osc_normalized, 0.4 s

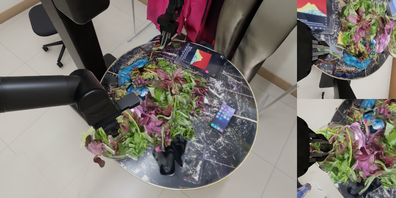R 360 -265 98, 0 0 -100, 97 -24 0, 33. L 209 238 69, 9 -42 -90, -98 -20 0, 11. Camera 616 -342 829, -29 34 -89, 74 67 1

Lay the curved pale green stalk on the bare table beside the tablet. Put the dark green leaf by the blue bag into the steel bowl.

[0.051, -0.040, -0.119, -0.006, -0.002, 0.088, 0.47, -0.044, 0.044, -0.120, 0.000, 0.000, 0.000, 0.84]
